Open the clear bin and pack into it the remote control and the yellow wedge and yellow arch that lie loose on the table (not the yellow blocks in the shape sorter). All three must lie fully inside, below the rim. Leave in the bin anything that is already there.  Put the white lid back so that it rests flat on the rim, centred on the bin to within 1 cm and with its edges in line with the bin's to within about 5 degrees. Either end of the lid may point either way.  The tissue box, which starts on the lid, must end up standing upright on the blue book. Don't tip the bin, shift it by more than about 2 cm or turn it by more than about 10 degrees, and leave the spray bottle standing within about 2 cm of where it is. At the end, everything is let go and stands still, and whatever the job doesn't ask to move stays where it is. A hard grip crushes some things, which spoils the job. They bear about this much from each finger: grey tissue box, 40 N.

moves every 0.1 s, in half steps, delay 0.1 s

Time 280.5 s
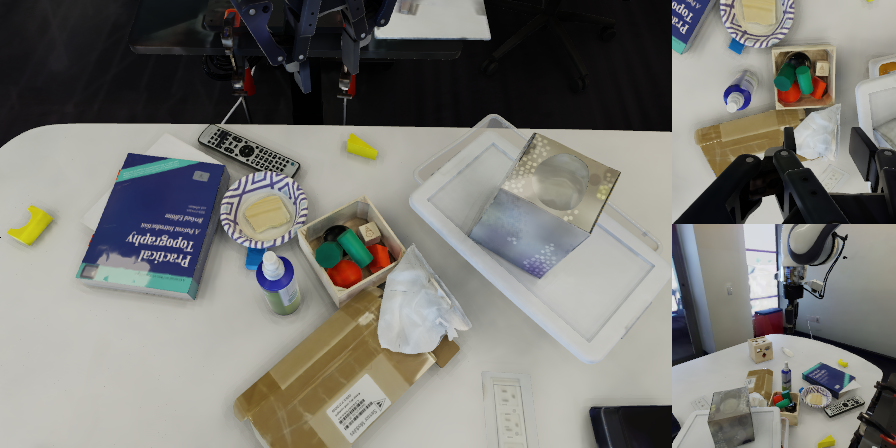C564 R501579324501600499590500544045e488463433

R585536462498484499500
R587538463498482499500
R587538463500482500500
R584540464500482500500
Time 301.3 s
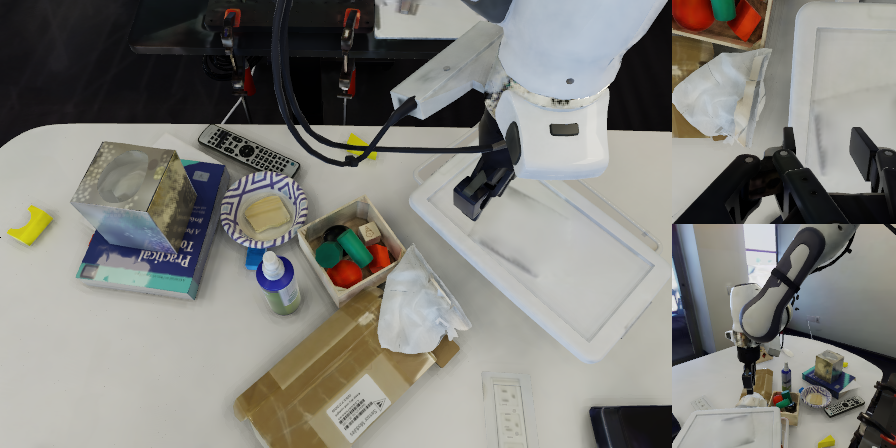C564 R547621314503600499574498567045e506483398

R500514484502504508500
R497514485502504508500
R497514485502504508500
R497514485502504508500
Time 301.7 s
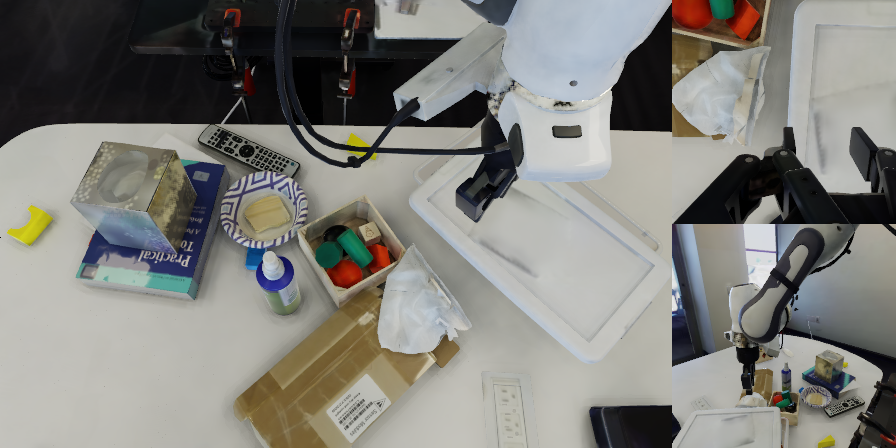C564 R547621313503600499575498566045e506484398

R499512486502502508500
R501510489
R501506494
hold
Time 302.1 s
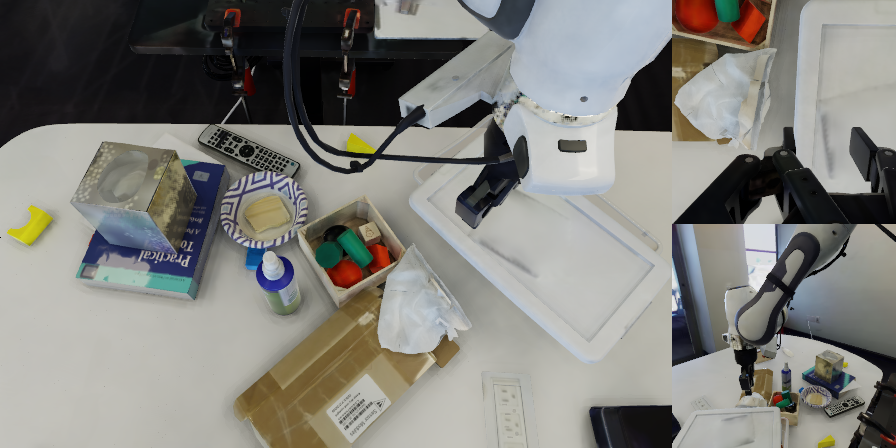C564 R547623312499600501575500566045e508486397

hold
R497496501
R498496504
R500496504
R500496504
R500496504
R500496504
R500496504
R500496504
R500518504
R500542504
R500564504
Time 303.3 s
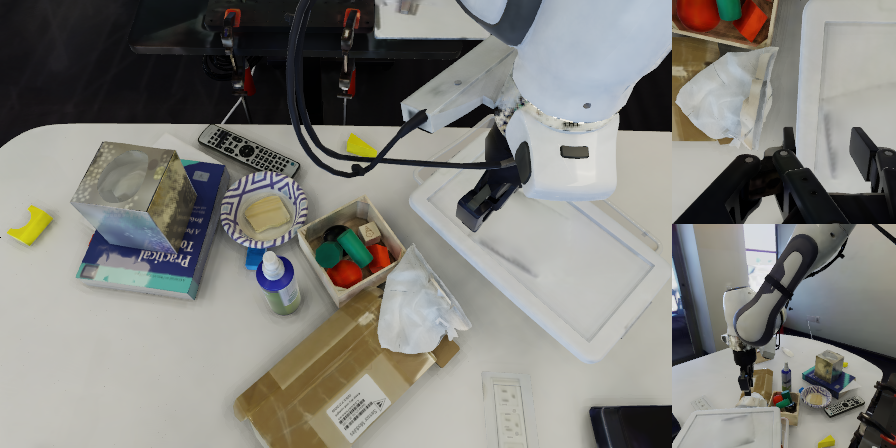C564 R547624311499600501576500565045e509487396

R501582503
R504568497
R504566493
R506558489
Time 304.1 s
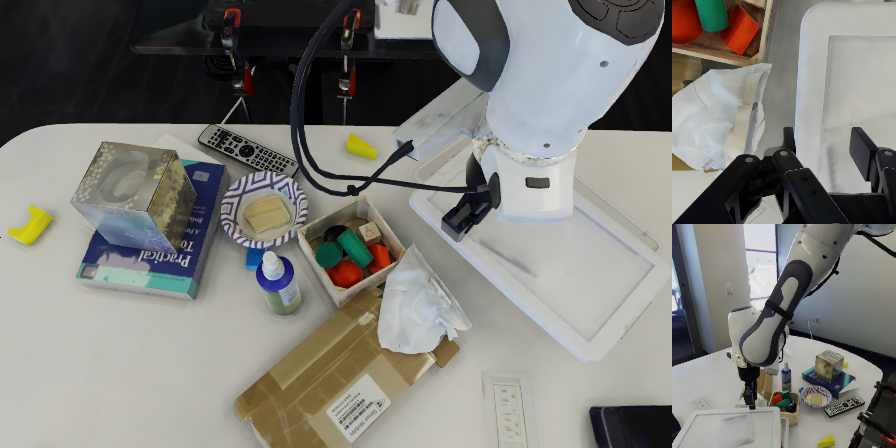C564 R546638314499600502575499566045e510493391

R505536482
R505536482
R505536482
R505534482
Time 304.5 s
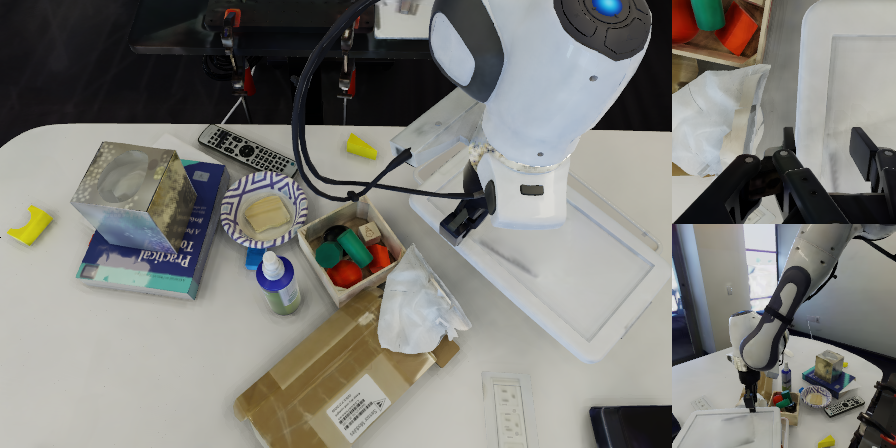C564 R547641314499600502575499566045e511495389

R505534482
R505528482
R503522481
R503518481
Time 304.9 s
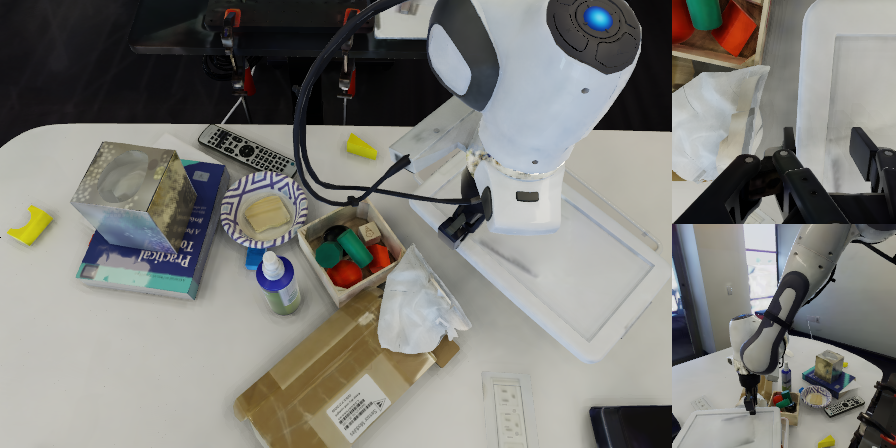C564 R547644314499600502575499566045e511497388

R502514483
R502514483
R504514484
R502514488
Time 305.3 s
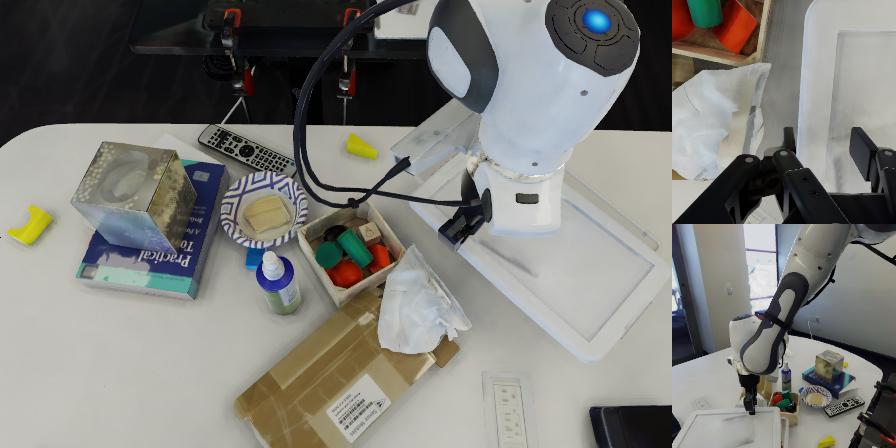C564 R547644313499600502576499565045e512497388

R502512492
R500506496
hold
hold
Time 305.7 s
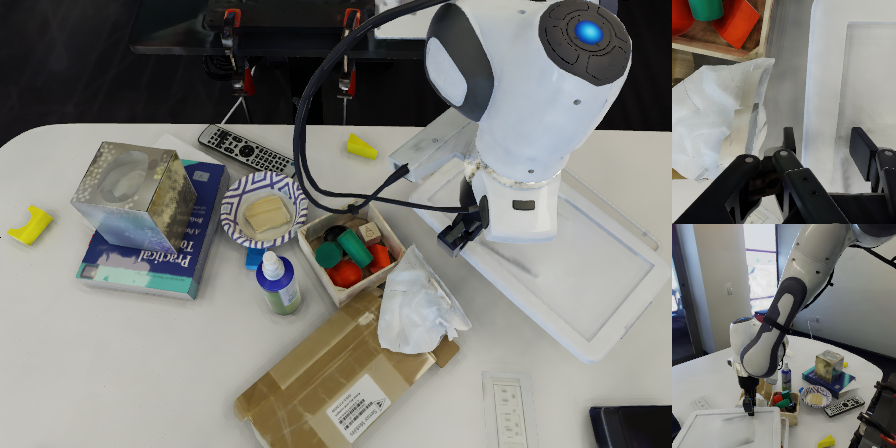C564 R547646312500600500576500565045e512499387

R502496501
hold
hold
hold
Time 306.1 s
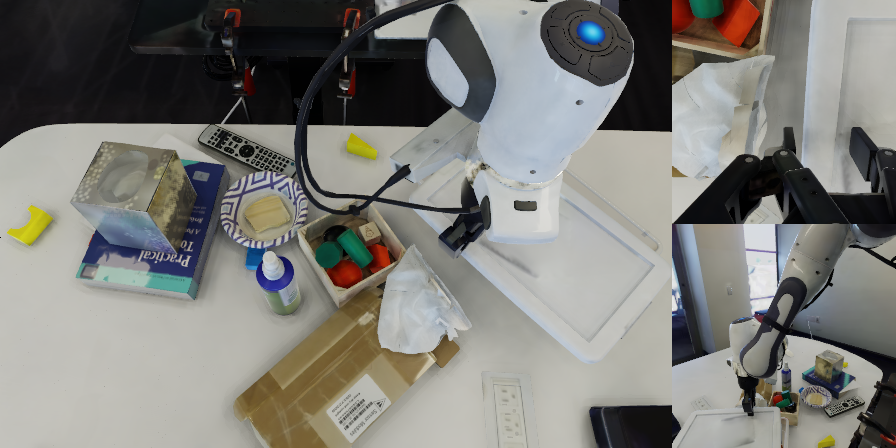C564 R547646312500600500576500565045e512499387

R497498501
R497498501
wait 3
R499498502500500500460
R499498502500500500460
R499498502500500500460
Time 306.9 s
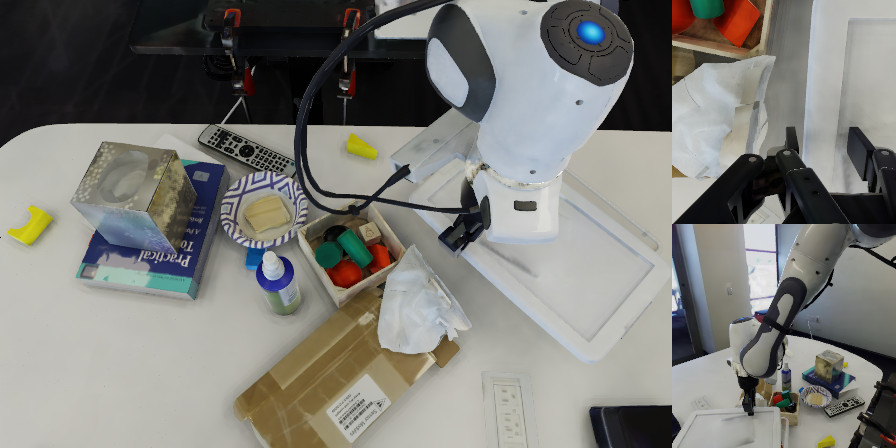C564 R547646312500600500576500565032e512499387

R498498504500500500468
R498500504500500500478
R498500504500500500481
R498500504500500500482
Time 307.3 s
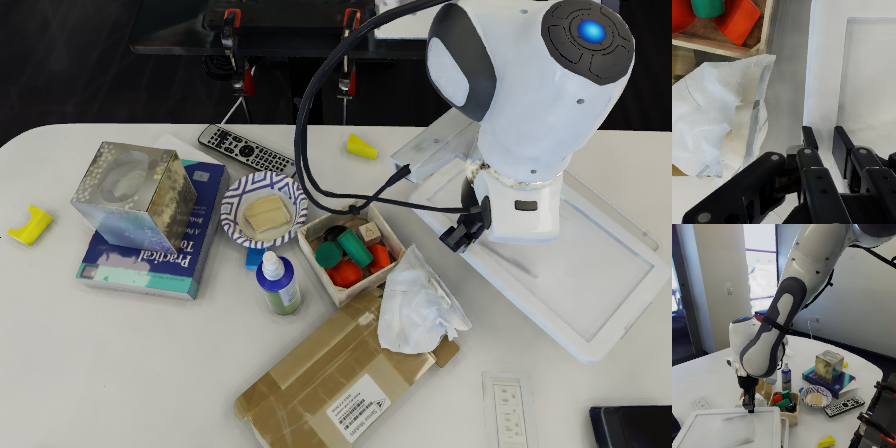C564 R547646312500600500576500565018e512499387

R498500504502500501483
R498500504
R498500504
R498500504
R498500504
R498468504
R500434504
R522408510
R545390518
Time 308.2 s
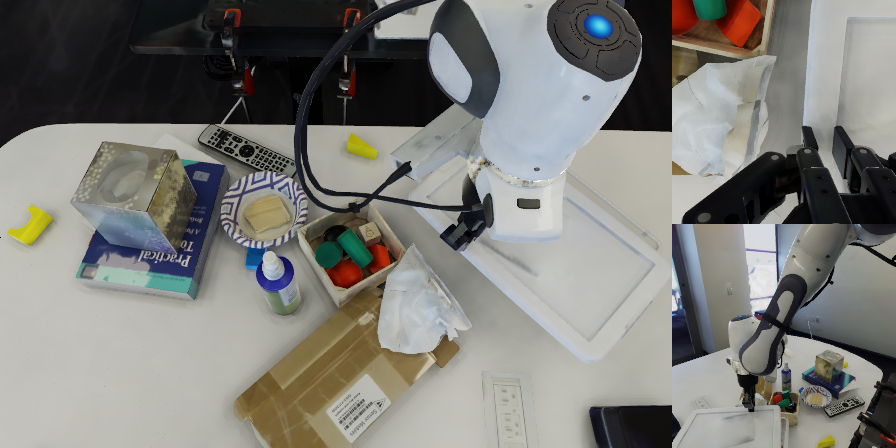C564 R547643312499600501576500565019e512497388

R569406531499502497490
R584430542
R590458545501504498490
R590478543501506498490
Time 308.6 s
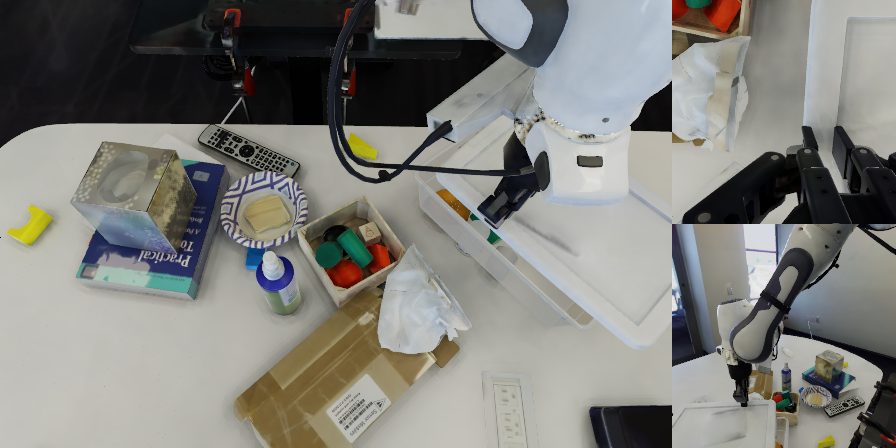C564 R557630315499600500576501565019e513490394

R591488539501510498490
R591492534501510498490
R592494528501510498490
R595496523501512498490
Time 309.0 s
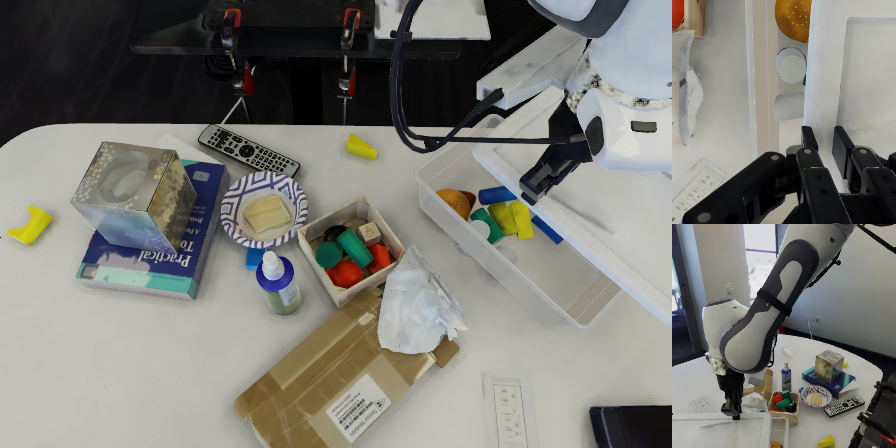C564 R569629322499600501579501562019e519490398

R599504520499512497490
R600512518499512497490
R600520517501512498490
R601524515501512498490
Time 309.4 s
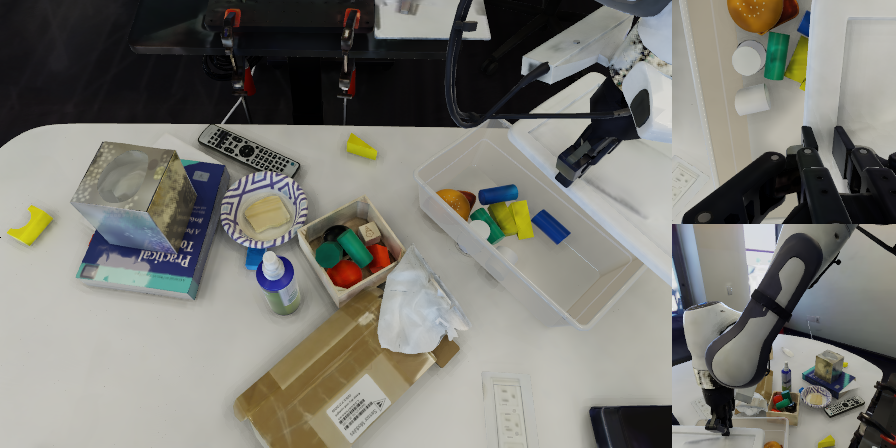C564 R582628328499600500582500557019e524491400

R602528513501512498490
R602530513500512500490
R602530513500512500490
R603532511500512500490
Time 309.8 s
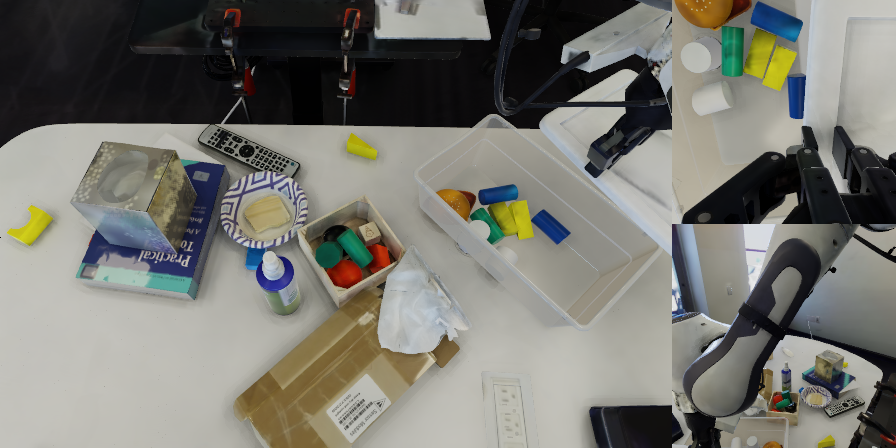C564 R595631333499600501585500552019e530495401

R602532510499512497490
R602534510499512497490
R599542511501512498490
R597548510501510498490
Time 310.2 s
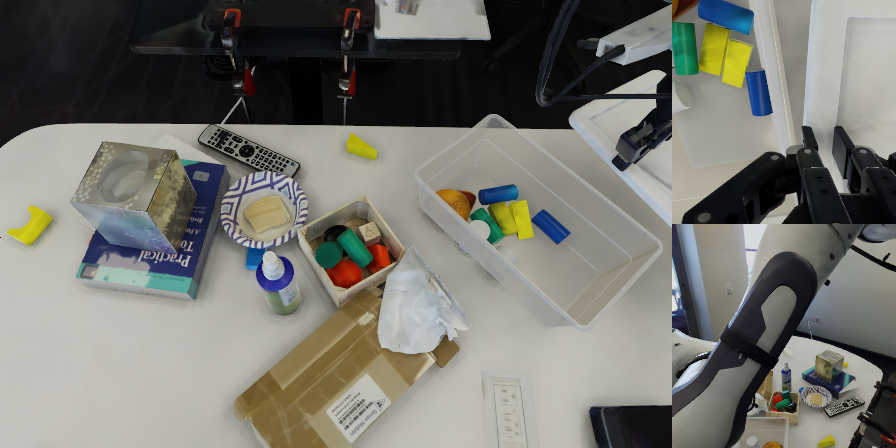C564 R608635338499600500588501547019e537501402

R591562509501508498490
R586574506501506498490
R571586503
R561594497
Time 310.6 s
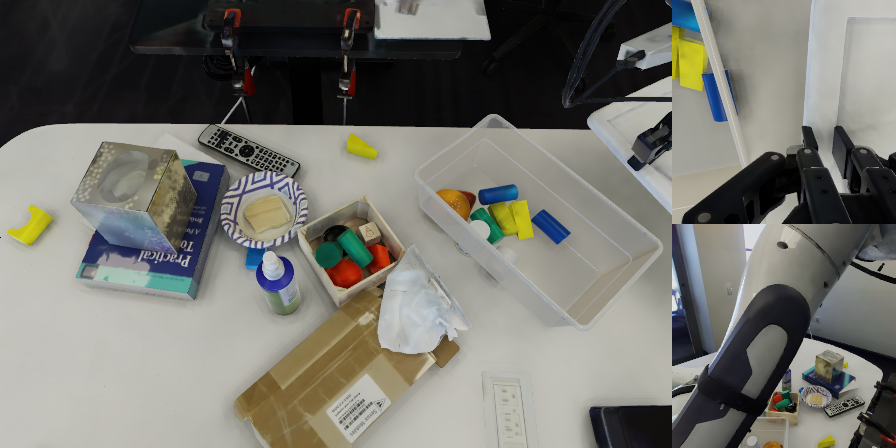C564 R619642342499600501590501544019e543509402

R548600492
R538598489
R533572486
R529566484498504495490
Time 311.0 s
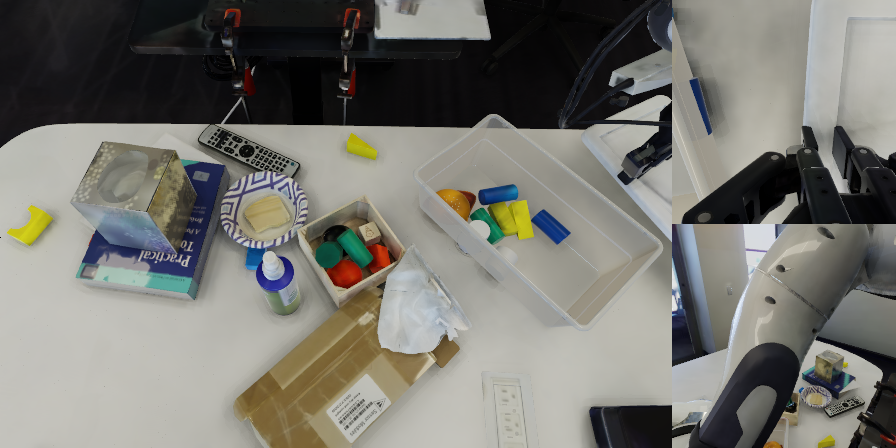C564 R623655343497600502590502544019e548520401

R529558484497502494490
R528548486497502494490
R527546488497502494490
R526542489498502495490
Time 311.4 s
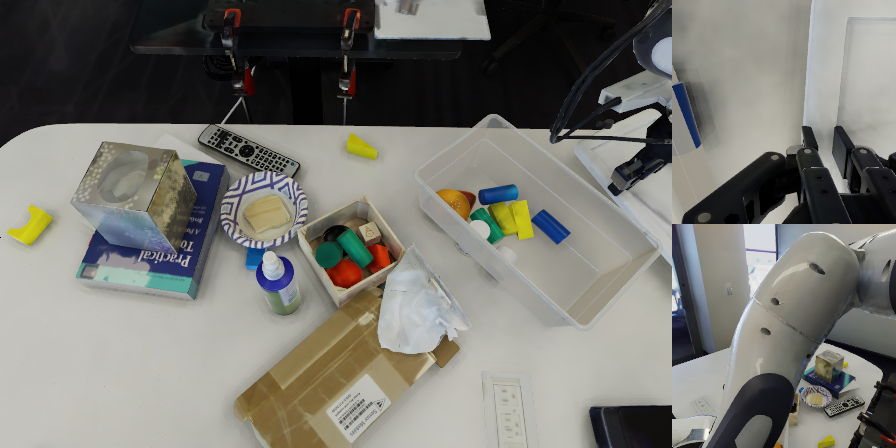C564 R623664343497600501590502544019e549528400

R525540488498502495490
R525534488498502495490
R522532489498502495490
R522530489498502495490
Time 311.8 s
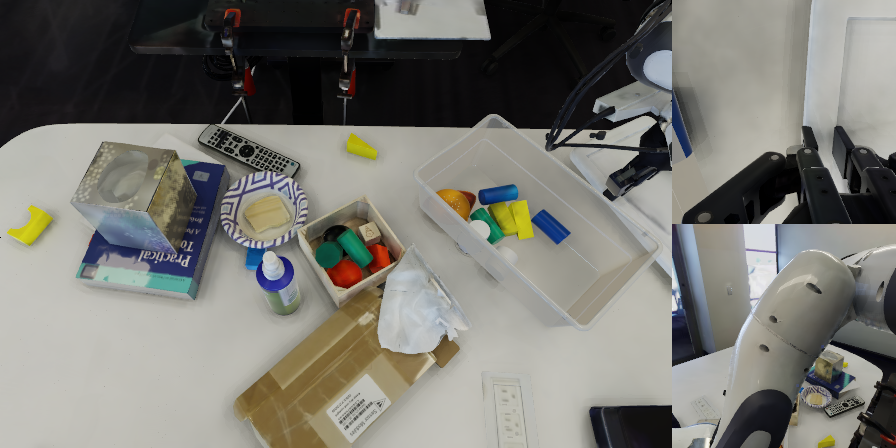C564 R624668343497600501590502543019e550532400

R521528491498502495490
R521530491498502495490
R521526491498500495490
R521520491498500495490
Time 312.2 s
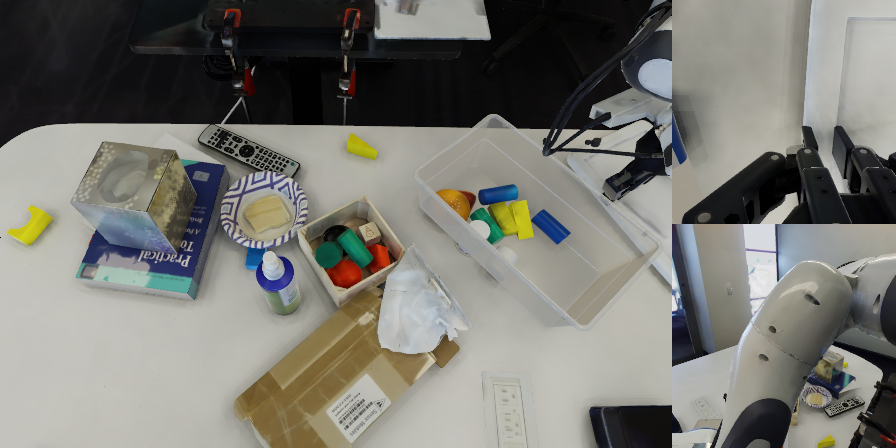C564 R624670343497600501590502543019e550534400

R520514493498500495490
R520510493498500495490
R520510493498500495490
R517510494498500495490
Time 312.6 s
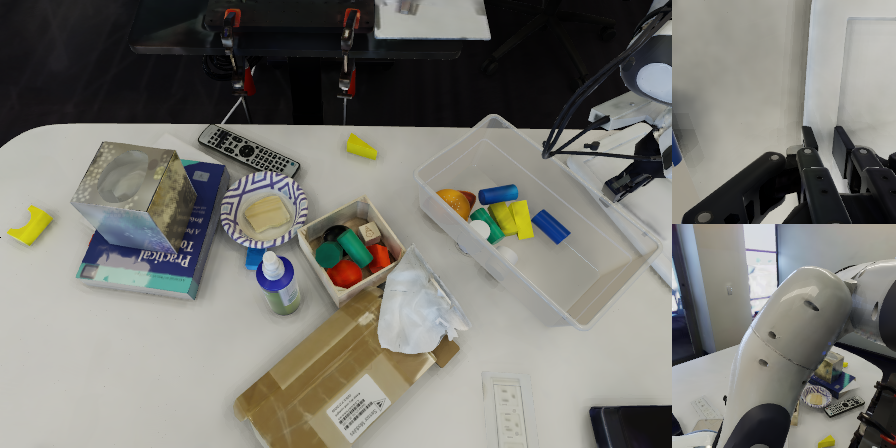C564 R624671342497600501590502543019e550536400

R511508497
R505506498
hold
hold
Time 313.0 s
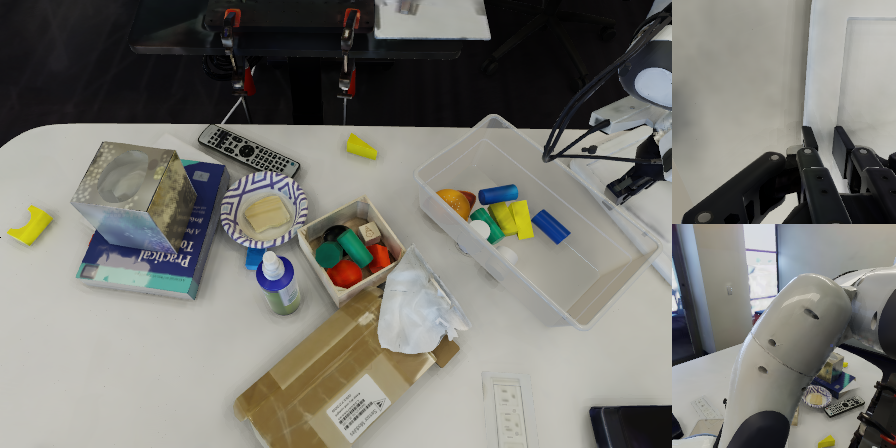C564 R626673342499600500590501543019e550538400

hold
hold
hold
hold
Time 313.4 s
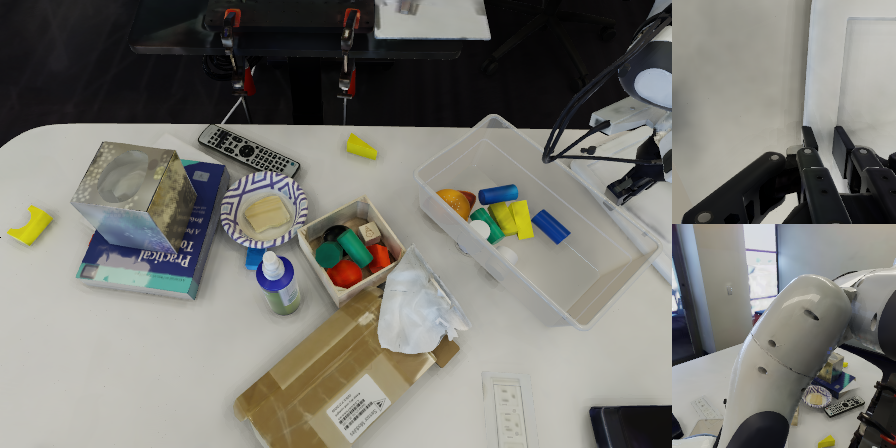C564 R626673341500600500590500543019e550538400

hold
hold
hold
hold
R499498502500502500536
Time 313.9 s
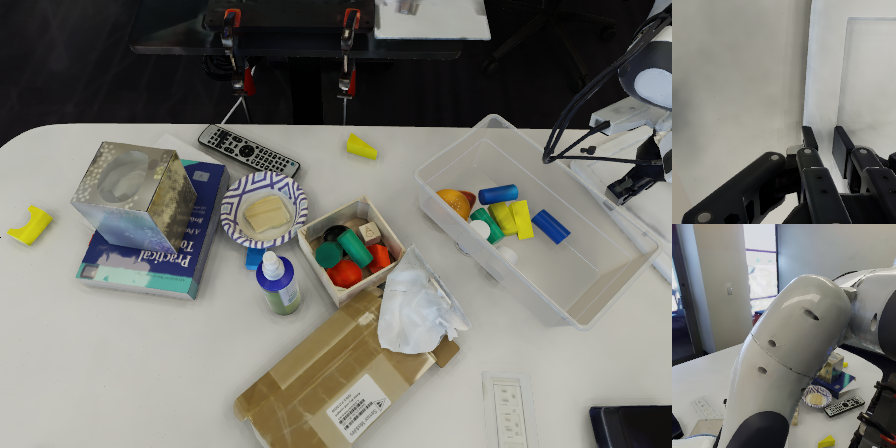C564 R626673341500600500590500543019e550538400

R499498502500502500536
R499498502500500500535
R496498503500500500526
R496498503500500500517
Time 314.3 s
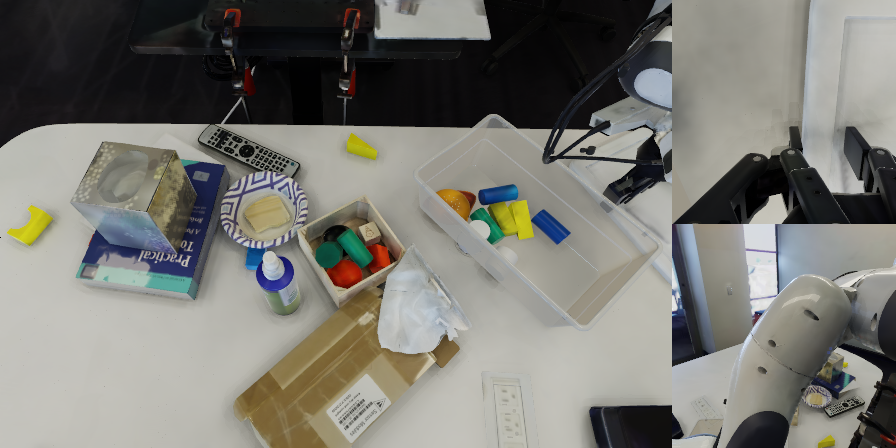C564 R627673341500600500590500543042e550538400

R496498503500500500508
R496498503
R496498503
R496498503
R496498503
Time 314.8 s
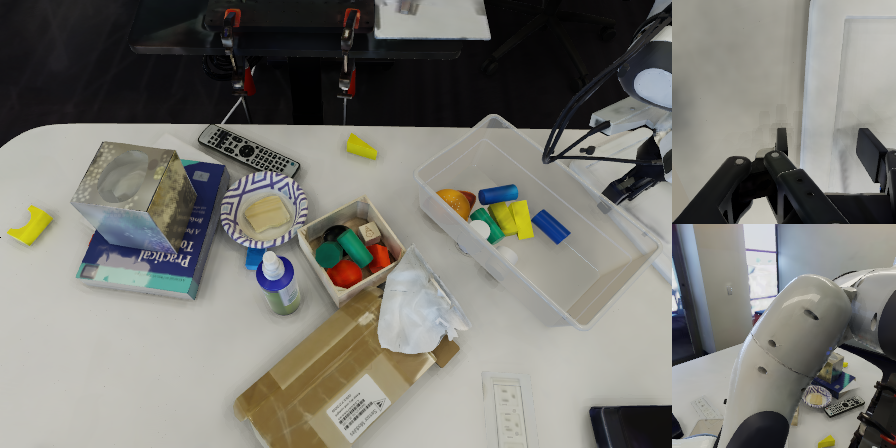C564 R627673341500600500590500543055e550538400

hold
hold
hold
R500456500
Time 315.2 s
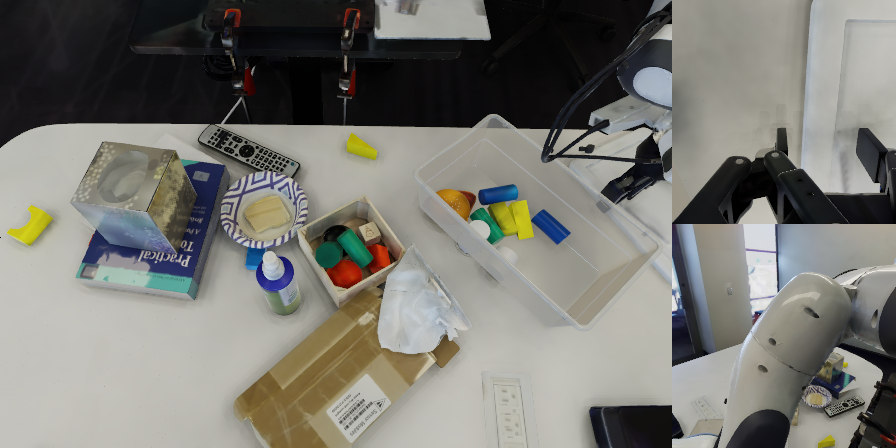C564 R626672342500600500590500543055e550536400

R498412499
R487374499
R473350503
R442352507
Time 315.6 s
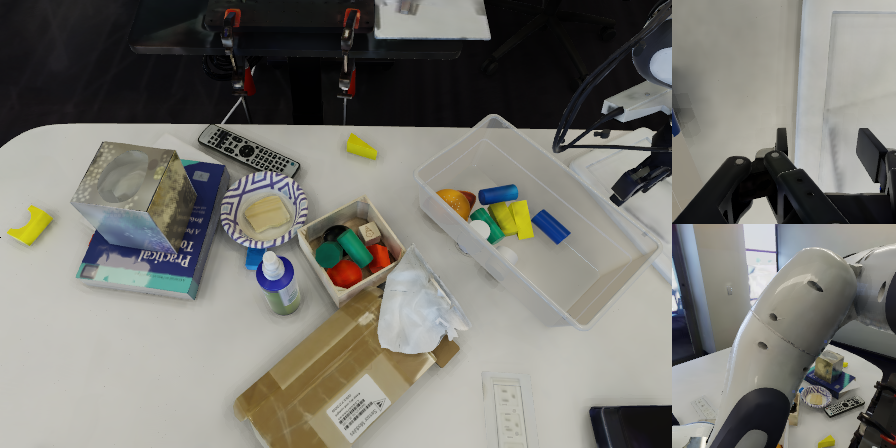C564 R628662340502600499590499543055e549528401

R416360511504502505500
R389382514506504506500
R372398516506504506500
R374422517504504505500
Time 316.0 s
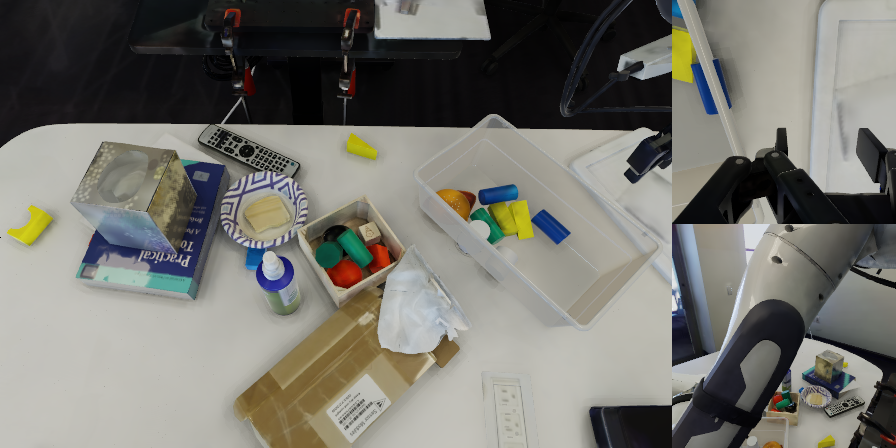C564 R618642339501600499591500541055e543509402

R384438516
R398452515503504499500
R406462512501504498500
R409468507501506498500
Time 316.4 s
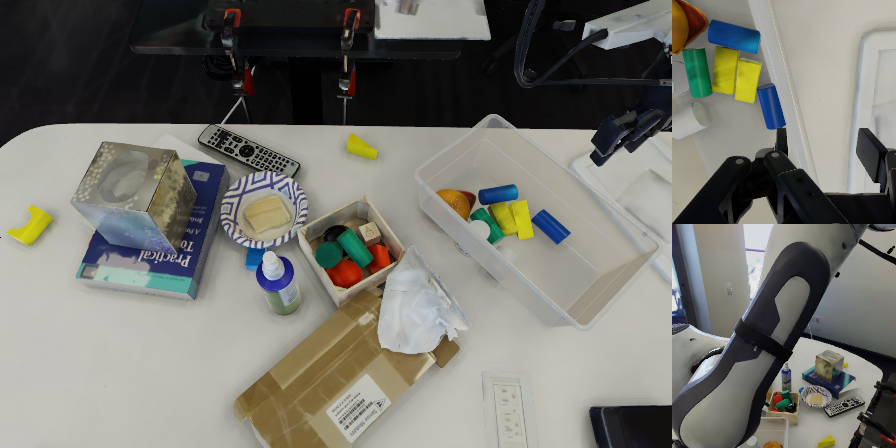C564 R600633340499600500592501539055e534495405

R414470503501506498500
R413472500499508497500
R414474498499508497500
R415476497499508497500
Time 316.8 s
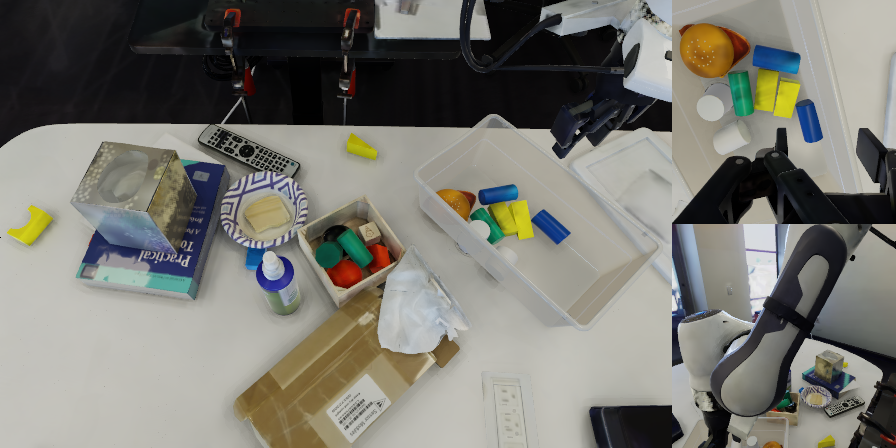C564 R583629341498600501594501534055e526486407

R415478497499508497500
R416480495499510497500
R417482493499510497500
R418482491499510497500
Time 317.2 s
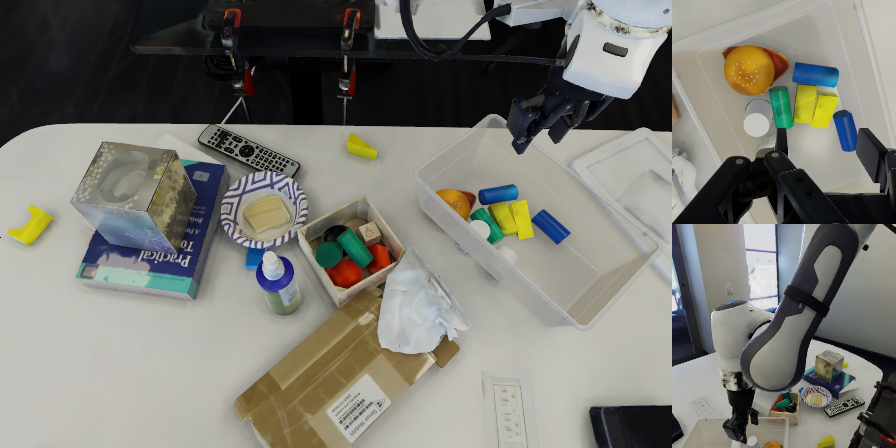C564 R570627341498600501596502529055e521482408

R417482489497510496500
R420482488497510496500
R420484488497510496500
R418484487497510496500
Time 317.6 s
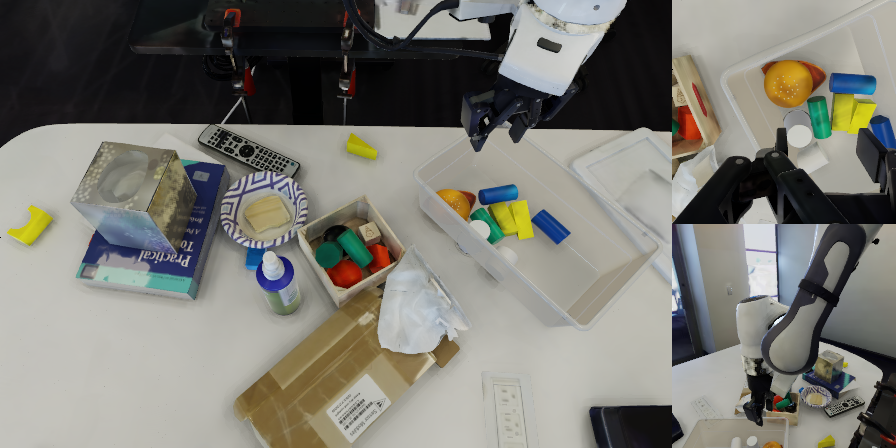C564 R556626341498600501597502523055e515478410

R421484486497510496500
R419482485497510496500
R418482482497510496500
R419482481497508496500
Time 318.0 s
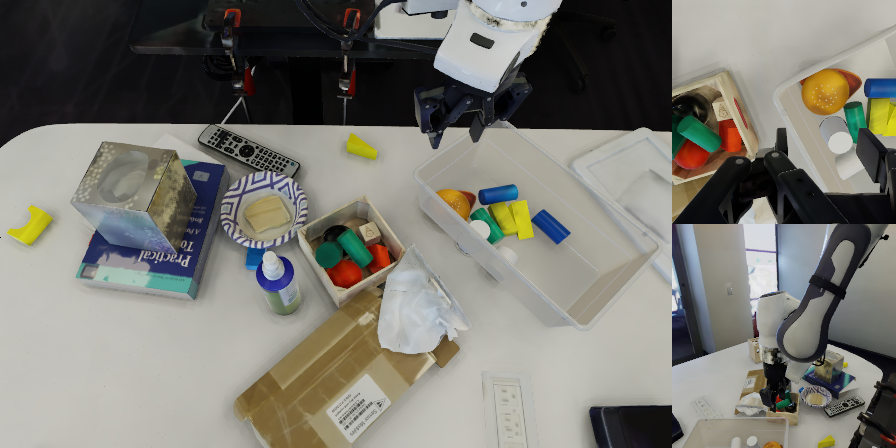C564 R541626342499600502599501516055e509475411

R419484481497508496500
R418484480496510498500
R419484478496510498500
R419484478496510498500
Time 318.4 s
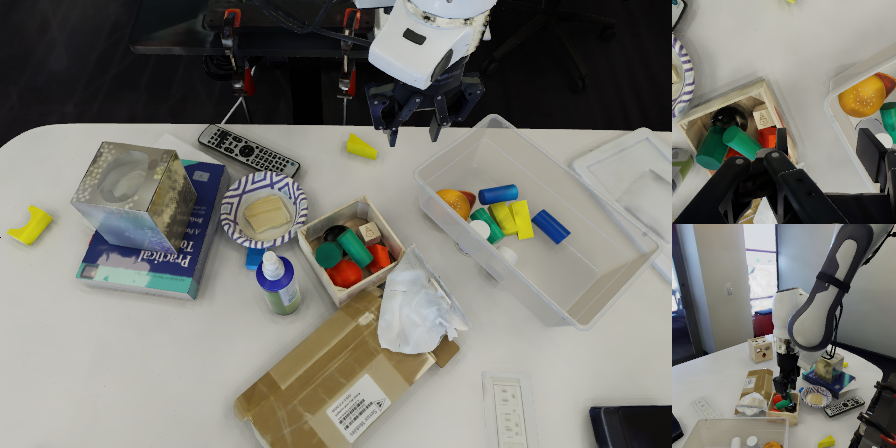C564 R527625342499600502599501510055e503472413

R417484477496510498500
R418486475496510498500
R416486474496510498500
R414486473496508498500
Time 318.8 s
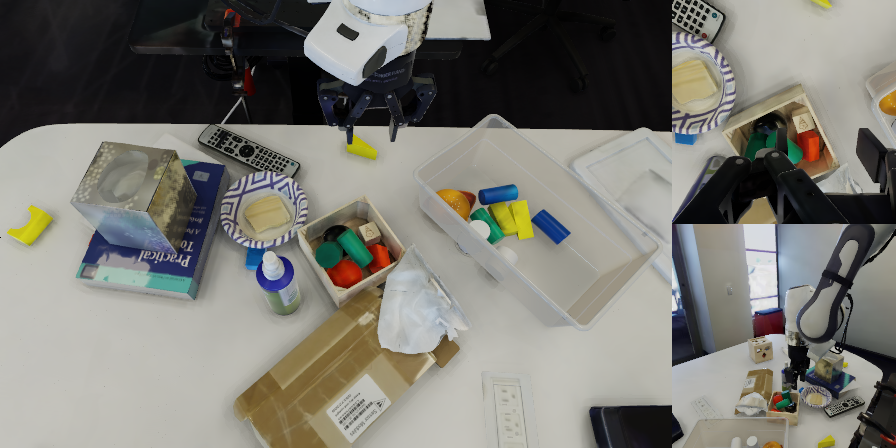C564 R512624342499600502600501504055e498471414

R415486472496508498500
R413486471496508498500
R413486471496510498500
R413488471496510500500
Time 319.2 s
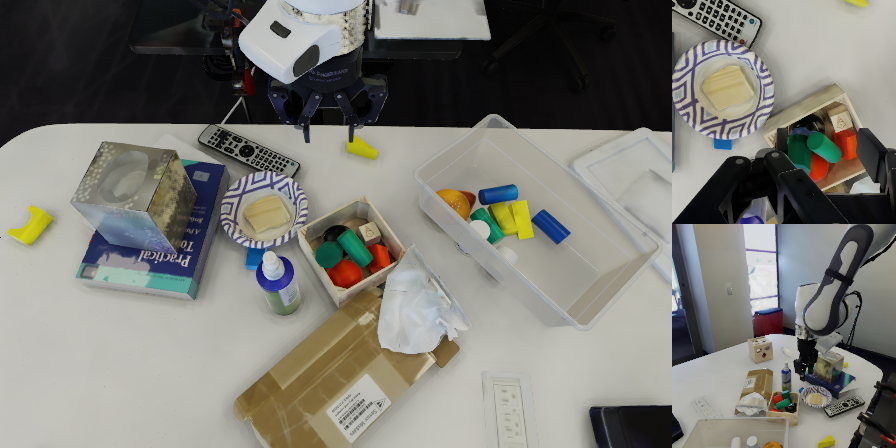C564 R498623342500600502600501498055e494470415

R412488470496510500500
R409488470496510500500
R410488469496508500500
R407488469496508500500
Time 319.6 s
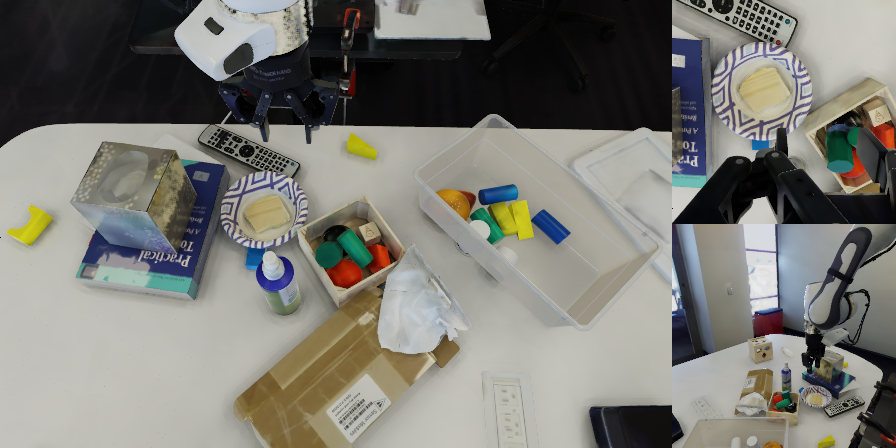C564 R484623342500600502600501491055e490470415

R406488467496510498500
R407488465496510498500
R404488463497510501500
R403490460497508501500
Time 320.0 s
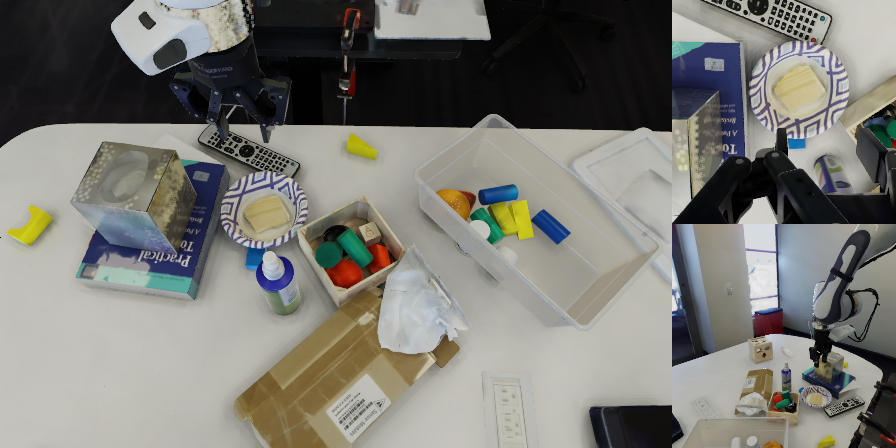C564 R470622342500600502599500485055e486469415

R404490459497508501500
R401494459500508500500
R397496459500510500500
R395500458502510501500
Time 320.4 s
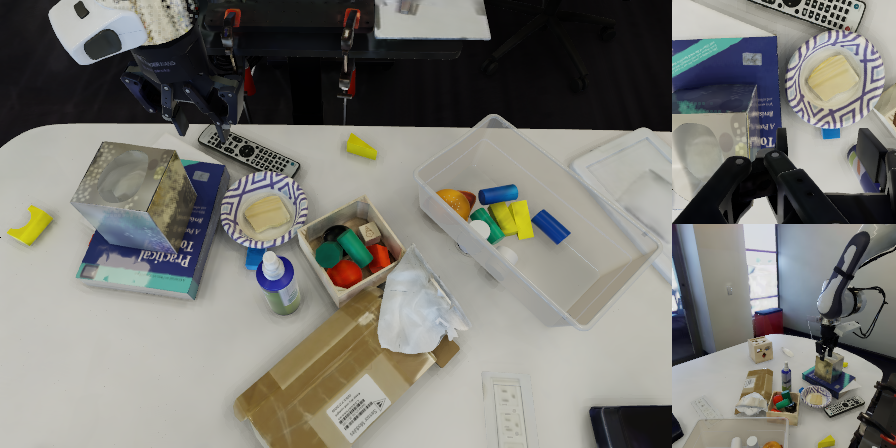C564 R455621342500600500598500478055e482470415

R393504457502508501500
R393506457503508499500
R393508457503508499500
R392508456503508499500
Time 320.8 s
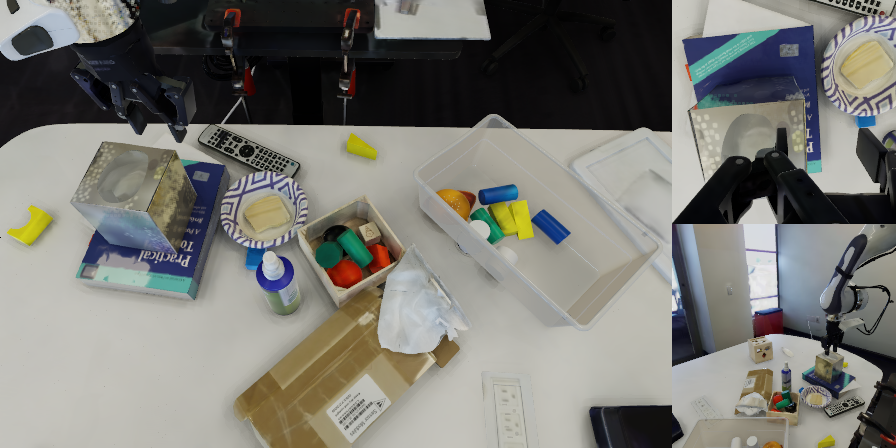C564 R442620342500600500596500472055e478471413

R391508458502508501500
R391508458502508501500
R391508458502508501500
R389510457503508499500
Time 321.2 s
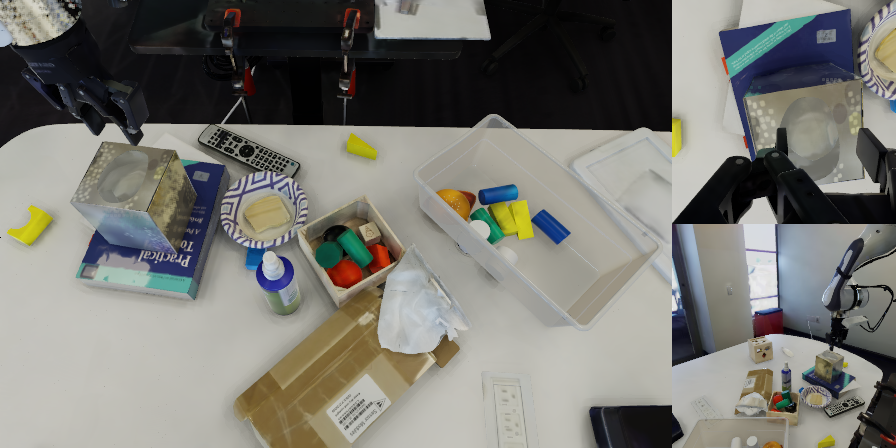C564 R428620342500600500594500466055e474473410

R389510457503508499500
R386516458503506499500
R386520458502506501500
R388522459502504501500
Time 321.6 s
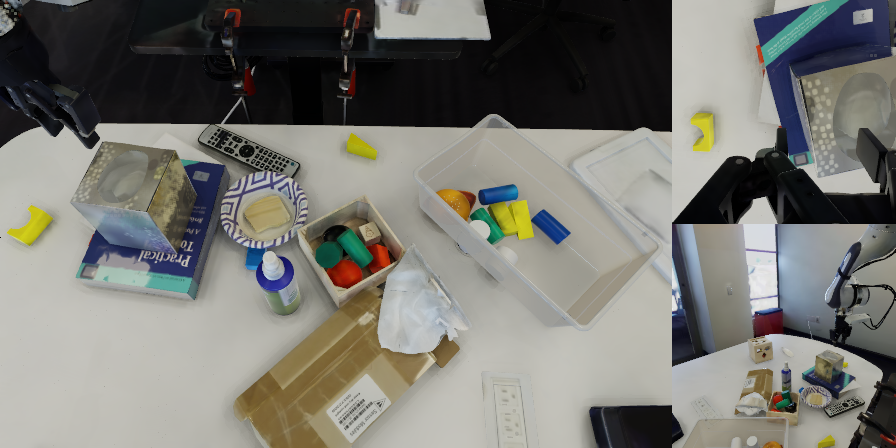C564 R414621341500600500592500461055e469476407

R390530460503504499500
R390536460
R390540460503502499500
R392550459
